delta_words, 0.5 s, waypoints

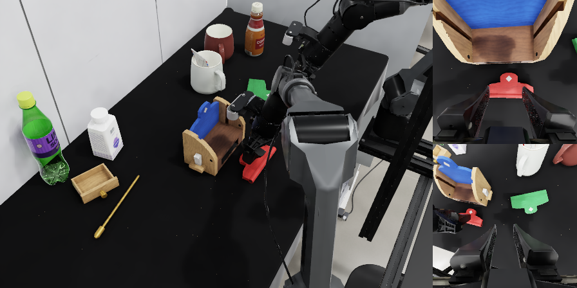R 186 653 850, -50 86 2, 31 15 94, 32. L 90 734 694, -25 96 11, 54 4 84, 62. Camera 787, 0 72 70, 100 0 0

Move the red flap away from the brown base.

R left 1 up 7 away 4 tipaway 9 ccw 9 tipleft 4 open 1 L left 3 up 1 away 8 tipaway 3 open 1
